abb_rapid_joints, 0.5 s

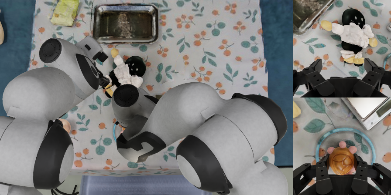R joints 19 19 20 -145 -21 162 56, 333 57 26, 0 0 -100, -68 -73 0, 46. L joints -21 6 11 -146 -48 163 35, 496 177 120, 24 -24 -94, -71 -71 0, 85. Camera -1 -19 1278, 34 2 -94, 6 -100 0
T_ROB_R: MoveAbsJ [18.7,19.3,19.8,-144.9,-21.2,162.1,56.0], vmax, fine, tool0;
T_ROB_R: g_MoveTo 45.7;
T_ROB_L: MoveAbsJ [-21.2,6.0,11.2,-145.8,-47.7,162.8,34.7], vmax, fine, tool0;
T_ROB_L: g_MoveTo 84.9;

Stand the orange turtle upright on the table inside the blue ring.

T_ROB_R: MoveAbsJ [19.8,20.0,18.3,-145.6,-22.1,163.6,56.6], vmax, fine, tool0;
T_ROB_R: g_MoveTo 5.7;
